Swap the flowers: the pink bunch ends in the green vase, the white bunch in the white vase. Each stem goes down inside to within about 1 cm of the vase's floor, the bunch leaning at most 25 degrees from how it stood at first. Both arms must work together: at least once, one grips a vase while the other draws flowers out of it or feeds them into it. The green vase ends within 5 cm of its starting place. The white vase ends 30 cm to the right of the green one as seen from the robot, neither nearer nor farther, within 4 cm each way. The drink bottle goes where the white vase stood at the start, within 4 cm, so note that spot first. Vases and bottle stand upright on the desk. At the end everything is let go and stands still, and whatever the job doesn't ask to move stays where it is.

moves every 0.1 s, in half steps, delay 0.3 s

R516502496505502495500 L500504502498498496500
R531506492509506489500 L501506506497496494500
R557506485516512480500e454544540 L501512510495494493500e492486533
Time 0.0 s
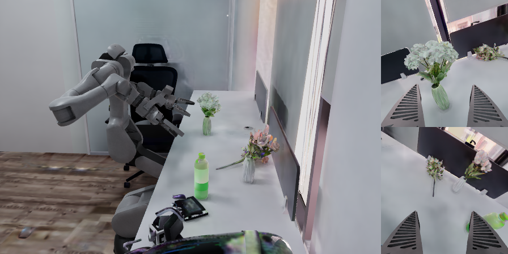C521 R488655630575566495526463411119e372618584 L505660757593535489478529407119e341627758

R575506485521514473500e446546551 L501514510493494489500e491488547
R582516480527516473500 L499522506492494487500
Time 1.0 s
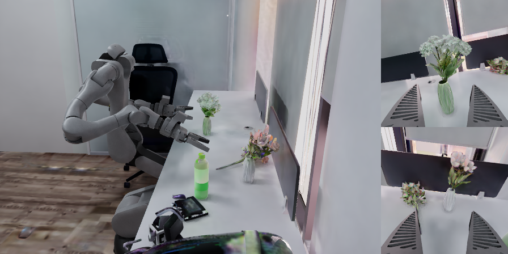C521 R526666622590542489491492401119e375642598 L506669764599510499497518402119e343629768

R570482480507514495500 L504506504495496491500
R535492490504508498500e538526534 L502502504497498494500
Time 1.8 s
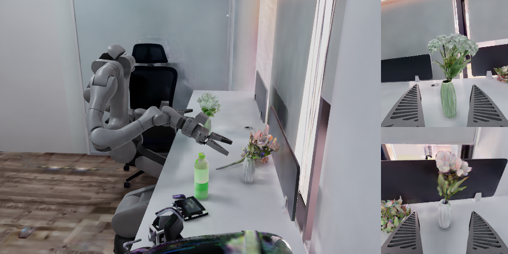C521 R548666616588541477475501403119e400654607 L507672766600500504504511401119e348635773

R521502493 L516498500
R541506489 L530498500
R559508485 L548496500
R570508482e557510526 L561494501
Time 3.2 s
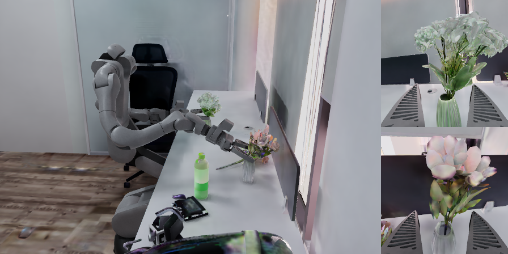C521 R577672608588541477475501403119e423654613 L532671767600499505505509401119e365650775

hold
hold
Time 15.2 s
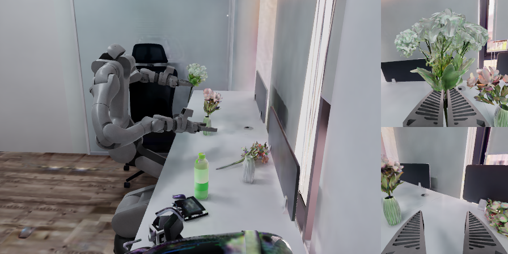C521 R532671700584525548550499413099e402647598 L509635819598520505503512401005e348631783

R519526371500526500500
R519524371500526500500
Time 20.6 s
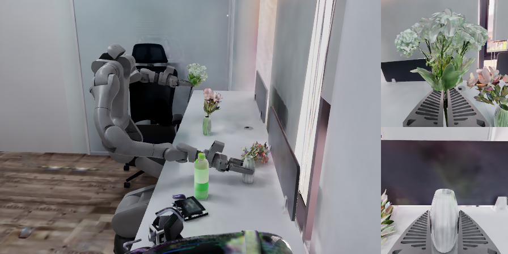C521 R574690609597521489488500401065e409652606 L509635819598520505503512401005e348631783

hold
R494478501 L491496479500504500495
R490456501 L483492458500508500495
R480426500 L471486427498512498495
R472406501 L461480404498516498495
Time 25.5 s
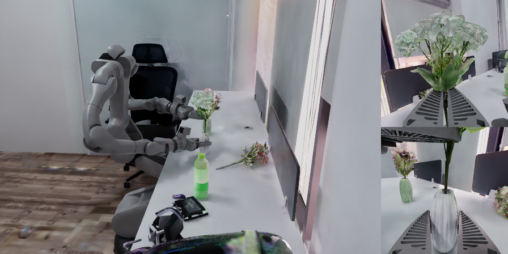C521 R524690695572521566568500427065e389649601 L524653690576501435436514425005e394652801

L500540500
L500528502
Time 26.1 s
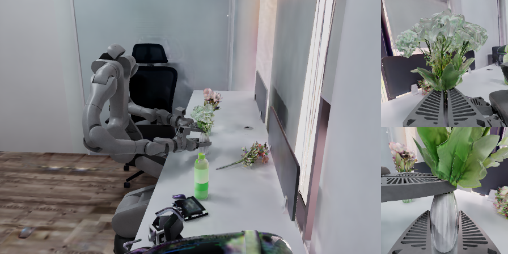C521 R524690695572521566568500427065e389649601 L524670690576501436436513424005e394653799

R500500500500500500526 L500498500500500500540
R500500500500500500526 L500500500500500500540
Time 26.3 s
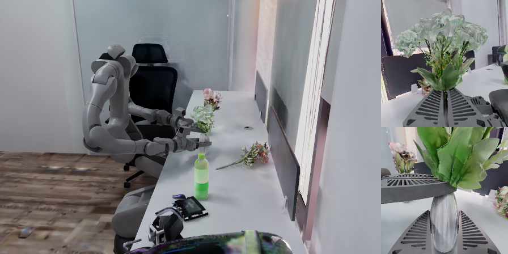C521 R524690695572521566568500427065e389649601 L524670690576501436436513424005e394653799

R500500500500500500516 L500500500500500500540
L500500500500500500531
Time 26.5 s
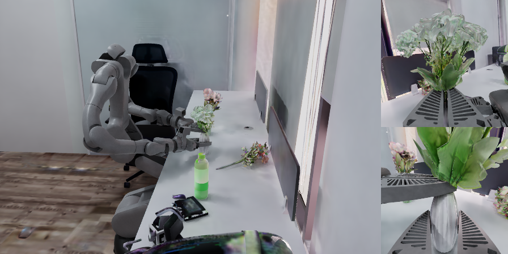C521 R524690695572521566568500427069e389649601 L524670690576501436436513424011e394653799

L500500500500500500521
L500500500500500500508
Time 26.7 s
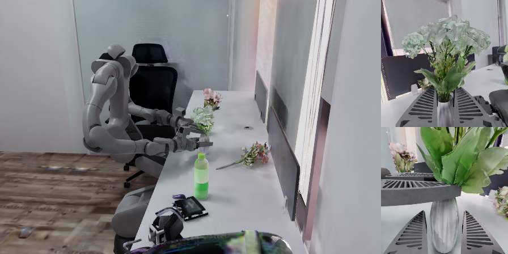C521 R524690695572521566568500427088e389649601 L524670690576501436436513424044e394653799

hold
hold
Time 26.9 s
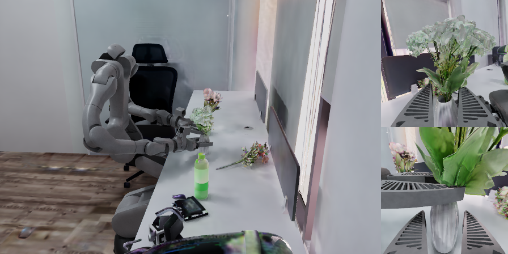C521 R524690695572521566568500427089e389649601 L524670690576501436436513424064e394653799

hold
hold
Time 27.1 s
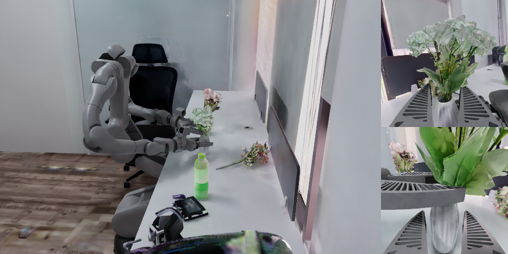C521 R524690695572521566568500427089e389649601 L524670690576501436436513424068e394653799

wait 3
R482496484 L487498512500500500521
R466490468 L472496521500500500521
R441482444 L450494538500500500512
R421480427 L435492550
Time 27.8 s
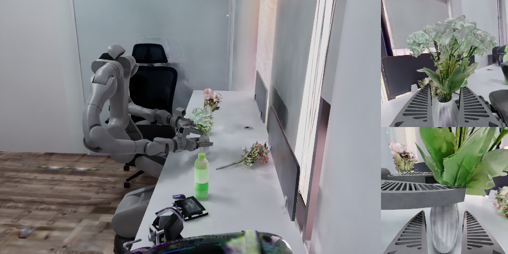C521 R524690695572521566568500427089e389648600 L523670690577501436436513424073e393653799

R415486407500510504511 L420492558
R419490397500518504511 L411492563
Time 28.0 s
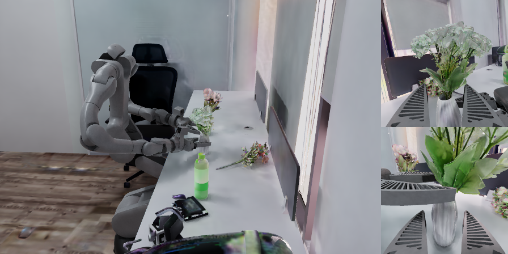C521 R520688691572520567568500427089e385644597 L520669693577500436436514424087e390651801

R433496389499530506507e445394462 L414496558
R450500381499540508500e446412482 L420498554
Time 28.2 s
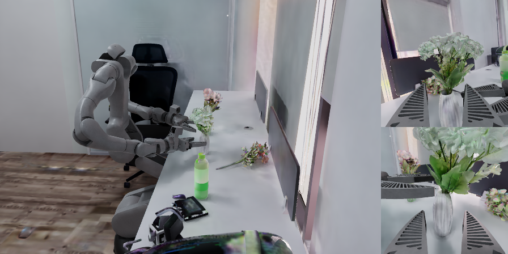C521 R513684682573519565567499425091e381635590 L514667699577500436437515424088e384645805

R447512375503548512500 L438498541
R445516374503550512500 L453498530
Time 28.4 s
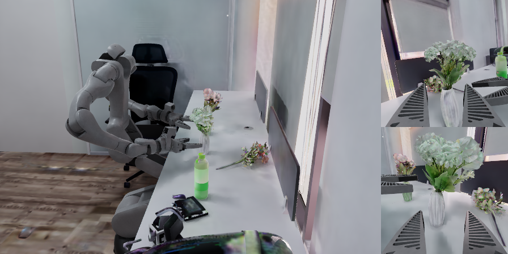C521 R508681670579519559560498420099e376624585 L506666706577500436437515424088e377638809

R450514379503548512500e400482538 L476498515
R456510378503548510500e382506558 L490500503
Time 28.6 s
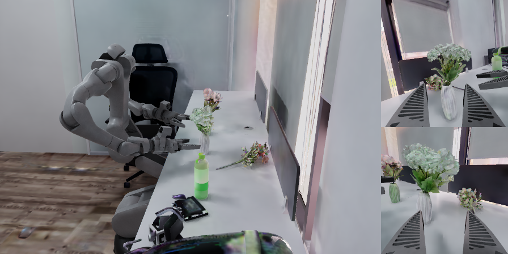C521 R506678657587519546547498412100e371616583 L499665711577500436436515424088e372632811

R468500363503552506500
R474490364500552504500
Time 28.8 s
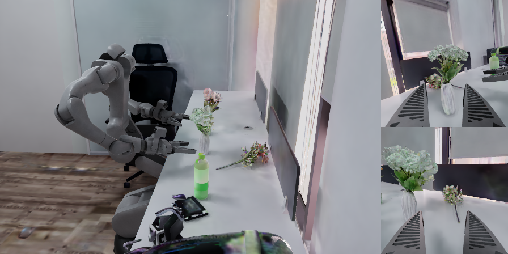C521 R502678644593521530531500405100e365611584 L495665713577501436436514424088e369628812

R477488368500550504500
R477488370500550502500e449520550
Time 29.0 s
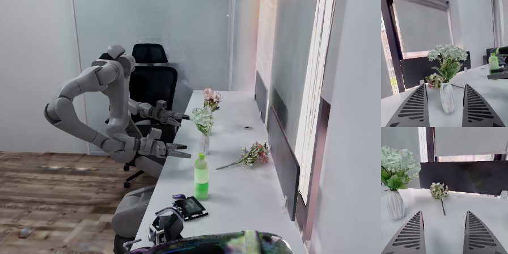C521 R498679632596523514514501401100e354611589 L495665714577501436436514424088e369628812

R477488374500550502500e454532554
R484480377500548500500
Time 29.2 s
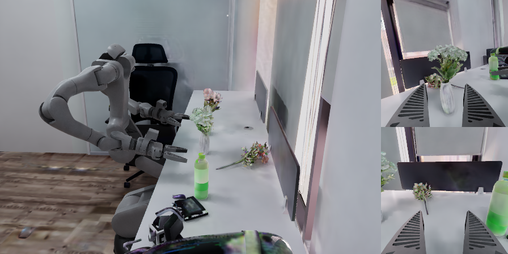C521 R496677618597524496496501400100e348611593 L495665714577501436436514424088e369627812

R489484405502536500500
R494486430502526500500e484536538
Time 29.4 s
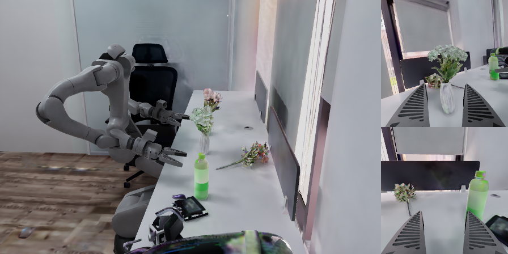C521 R493677605594525479478501402100e344613598 L495665714577501436436514424088e369627812

R500490462500514500500e486528534
R502492484
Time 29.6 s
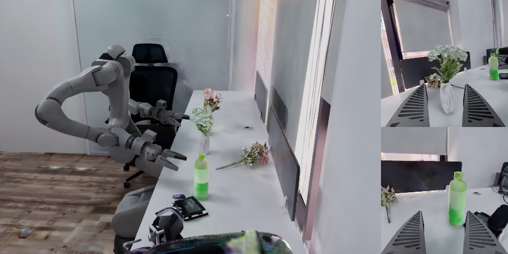C521 R491676593590526465463501407100e341616602 L495665714577501436436514424088e369627812

R506492497
R506494499
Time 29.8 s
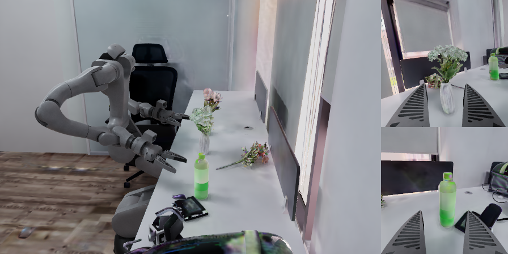C521 R490675588587527458457501410100e340618604 L495665714577501436436514424088e369627812

R504494500
R504494500
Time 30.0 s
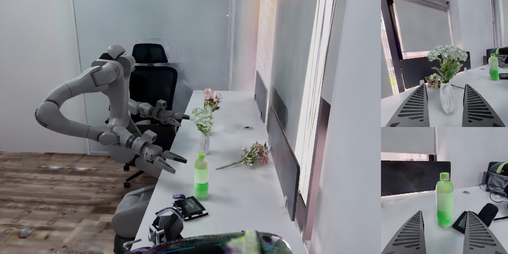C521 R489675587586527457455501411100e339620606 L495665714577501436436514424088e369627812

R504496500
hold
hold
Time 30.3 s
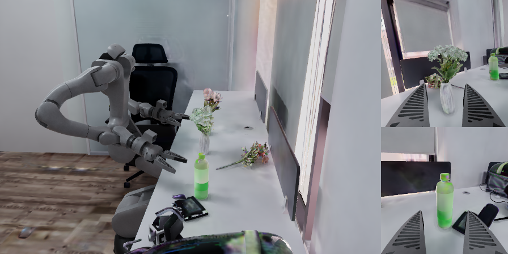C521 R490674587586526457455501411100e340620606 L495665714577501436436514424088e369627812

hold
hold
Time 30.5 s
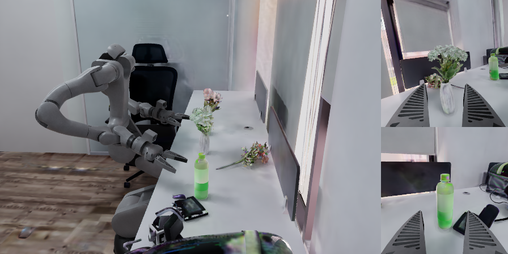C521 R490674587587526457455501411100e340620606 L495665714577501436436514424088e369627812

R515504490500500500494
R530508482500500500494
R549510474500498500494
R561512469e538550500
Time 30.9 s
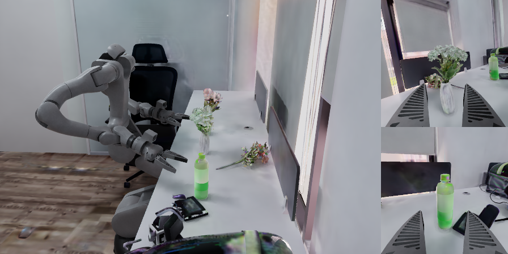C521 R491674586586526457455501411098e340620606 L495665714577501436436514424088e369627812

R563512469e541554503
R559512467
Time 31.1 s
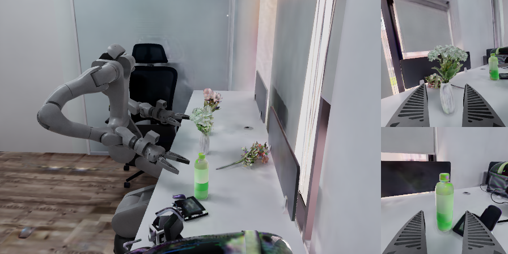C521 R494675584586527457455501411093e343623605 L495665714577501436436514424088e369627812

R557512471
R555512473
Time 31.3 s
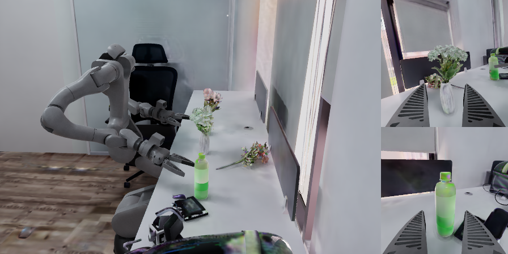C521 R500677581587527458456501410091e346627604 L495665714577501436436514424088e369627812

R550512478
R544510481
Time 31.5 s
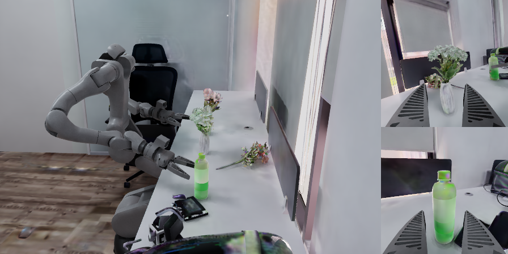C521 R506678578587527458456501410091e351631604 L495665714577501436436514424088e369627812

R525504489
R510500497
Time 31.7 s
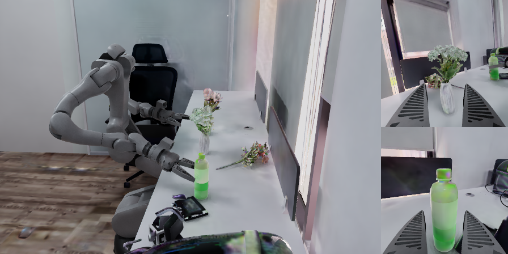C521 R511680576587526458456501410091e355634603 L495665714577501436436514424088e369627812

R500504500
R500506500
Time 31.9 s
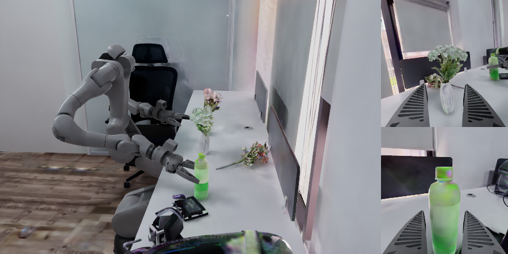C521 R515680574587526458456501410091e358636602 L495665714577501436436514424088e369627812

R498506500
R498504502
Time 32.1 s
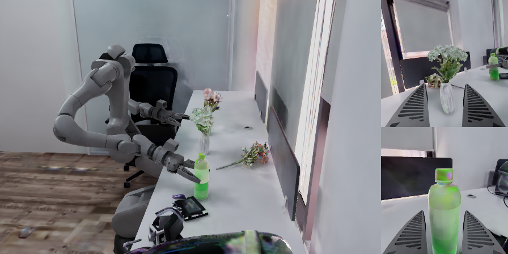C521 R515680574587526458456501410091e359637602 L495665714577501436436514424088e369627812

R498504502
R498504502
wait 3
R500502500498500500494
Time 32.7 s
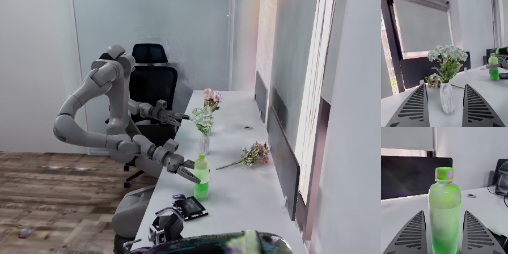C521 R515680574587526458456501410091e359637602 L495665714577501436436514424088e369627812

R500502500498500500494
R502496496498500498488
R502494496500500498488
R502496500500500498488
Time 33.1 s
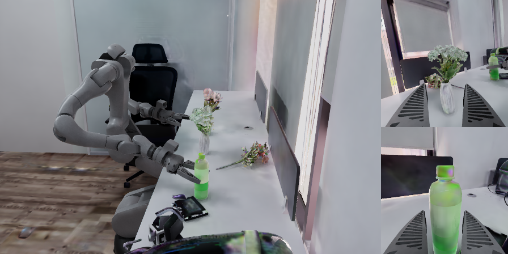C521 R515681574587527458456501410086e359637602 L495665714577501436436514424088e369627812

R502496500500500500488
R500498500500500500488
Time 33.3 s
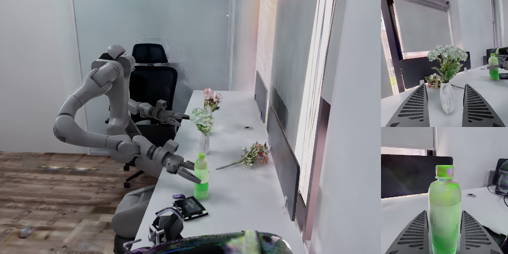C521 R515681574587526458456501410076e359637602 L495665714577501436436514424088e369627812

R500498500500500500488
R500500500500500500494
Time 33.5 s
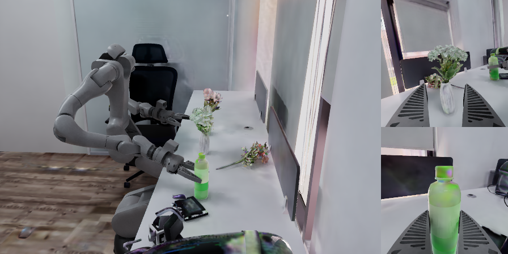C521 R515681574587526458456501410068e359637602 L495665714577501436436514424088e369627812

R500500500500500500494
R500500500500500500494
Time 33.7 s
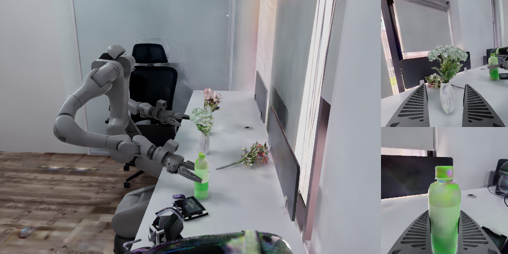C521 R515681574587526458456501410066e359637602 L495665714577501436436514424088e369627812

R500500500500500500504
hold
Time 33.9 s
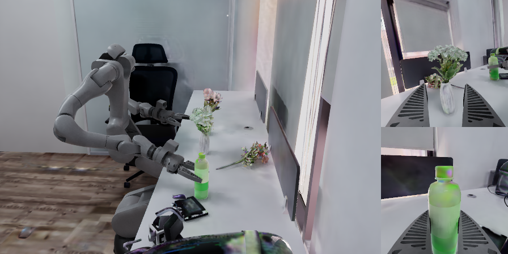C521 R515681574587526458456501410066e359637602 L495665714577501436436514424088e369627812

hold
R500476500
R500452500
R522444520500496502500
R547442539500490502500
